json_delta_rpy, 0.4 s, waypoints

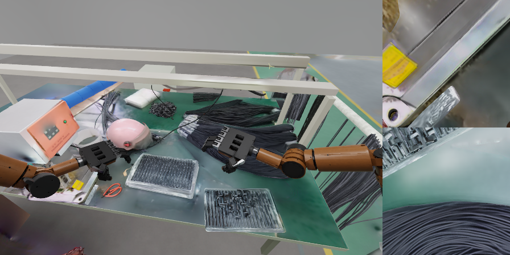R 628 -145 154, 14 4 -99, -93 -34 -15, 111, tips -94 -59 160, -148 -175 145, -124 -197 143, -38 -91 42, -19 -109 35. L 644 419 43, -7 13 -99, 99 -9 -8, 111, tips -95 60 160, -148 176 144, -124 198 142, -36 90 43, -18 109 35. Base. Head 0 39. Camera 95 -1 787, 78 0 -63, 0 -100 0

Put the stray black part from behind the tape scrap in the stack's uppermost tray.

{"right": {"position": {"x": -0.1, "y": 0.0, "z": 0.2}, "rotation": {"roll": 0.0, "pitch": -0.1, "yaw": 0.0}, "grip": 0.73, "thumb": {"thumb_x": 0.8, "thumb_y": 0.2, "thumb_z": 0.1}, "index": {"index_x": 0.3, "index_y": 0.3, "index_z": 0.2}, "middle": {"middle_x": 0.4, "middle_y": 0.4, "middle_z": 0.2}, "ring": {"ring_x": 0.0, "ring_y": -0.1, "ring_z": 0.0}, "little": {"little_x": -0.4, "little_y": -0.3, "little_z": -0.9}}, "left": {"position": {"x": 3.9, "y": -13.3, "z": 5.9}, "rotation": {"roll": -0.4, "pitch": 0.5, "yaw": 0.0}, "ring": {"ring_x": -0.2, "ring_y": 0.2, "ring_z": -0.1}, "little": {"little_x": 0.0, "little_y": 0.0, "little_z": 0.1}}}
